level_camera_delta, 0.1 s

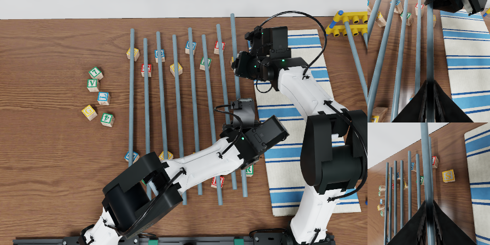R 154 816 488, -43 75 49, 88 47 5, 12. L 157 830 308, 9 75 65, 99 -12 1, 12. Camera 925, 0 94 35, 100 0 0

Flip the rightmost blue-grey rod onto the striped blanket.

R477441496515503502488 L473465501516503501488
